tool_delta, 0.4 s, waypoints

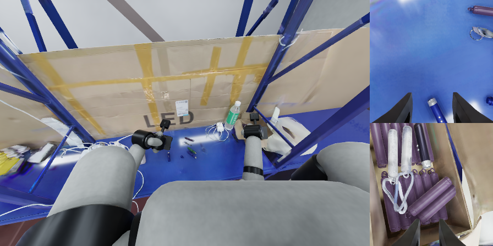R 418 553 443, 46 71 54, 89 -37 -26, 15. L -103 541 376, 18 83 53, 96 -2 -29, 32. Base. Camera 652, 0 72 70, 100 1 0

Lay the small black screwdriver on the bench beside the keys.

R500500500500500500501 L500500500500500500501 B500520500
